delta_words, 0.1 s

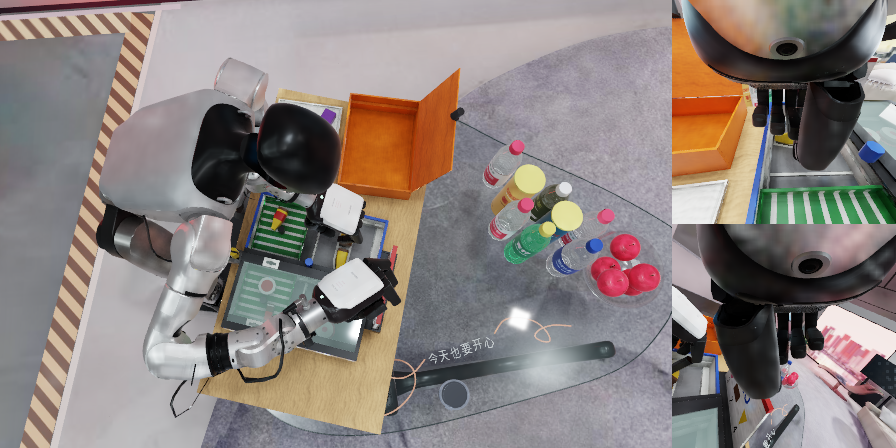R 95 1080 161, 52 85 -9, 59 -28 76, 38, tips 6 85 207, -10 174 199, -14 78 131, -32 79 122, -52 87 115. L 6 1237 319, -22 89 -39, -93 -6 37, 9, tips -59 -109 196, -69 -157 185, -50 -79 119, -66 -79 108, -83 -83 96. Camera 1457, 0 96 27, 100 0 0

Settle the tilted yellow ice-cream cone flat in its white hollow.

R right 0 open 3t500500500i500499500l500500500 L right 14 near 2 tipaway 2 ccw 1 open 30t502513499i499486501m500500500r500500500l500500500
